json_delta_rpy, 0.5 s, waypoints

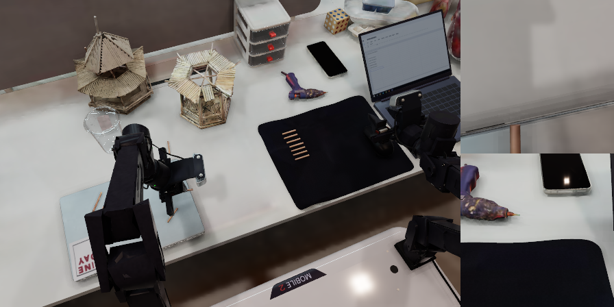R 320 -375 132, 94 -3 -35, -4 -100 0, 58. L 339 171 70, -1 -43 -90, -98 20 -8, 3. Camera -69 208 872, 49 -20 -85, -37 -93 0

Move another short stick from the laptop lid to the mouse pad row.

{"right": {"position": {"x": 0.0, "y": -0.1, "z": -0.1}, "grip": 0.67}, "left": {"position": {"x": -11.1, "y": -205.0, "z": -4.8}, "rotation": {"roll": 0.5, "pitch": -0.8, "yaw": 7.0}, "grip": 0.00}}
